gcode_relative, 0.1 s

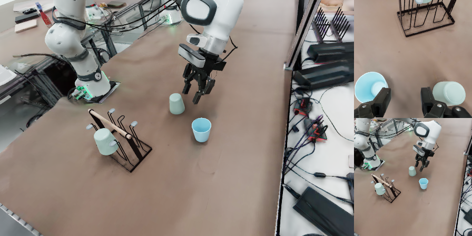R 610 -42 164, -30 -38 -88, -85 52 6, 48. Camera 843 -533 648, -36 57 -74, 90 42 -12

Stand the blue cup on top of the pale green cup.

G91 G1 X16.0 Y-12.2 Z-1.7 A5.6 B-2.4 C-0.4 S35.6
